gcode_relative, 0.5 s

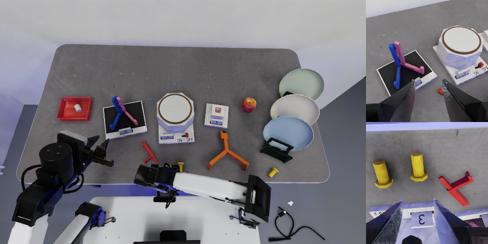R 176 32 99, 41 0 -91, 5 100 2, 34. L 222 221 308, 77 -28 -57, -35 -94 0, 31. Camera -1 -6 942, 41 -4 -91, -2 -100 3

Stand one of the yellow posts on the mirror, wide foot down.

T1 G91 G1 X-6.5 Y1.2 Z13.2 A-0.3 B0.2 C-0.1 S35.2
T2 G91 G1 X0.0 Y0.0 Z0.0 A0.0 B0.0 C0.0 S31.1
